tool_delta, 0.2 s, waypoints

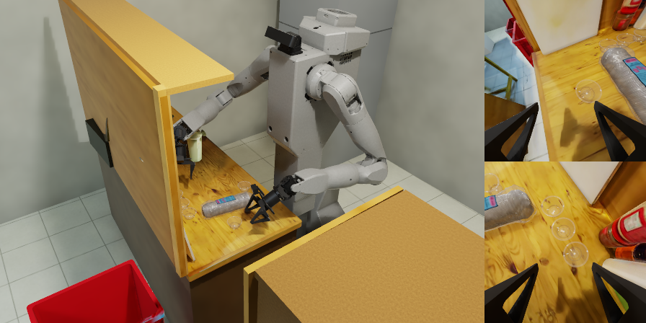R -286 1188 1606, 4 84 -54, -100 0 -8, 89. L 33 1196 1350, -79 56 -26, -22 13 97, 90. Camera 1292, 0 56 83, 100 0 0

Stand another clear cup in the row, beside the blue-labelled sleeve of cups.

R480473474500500500501 L503502507492495510499
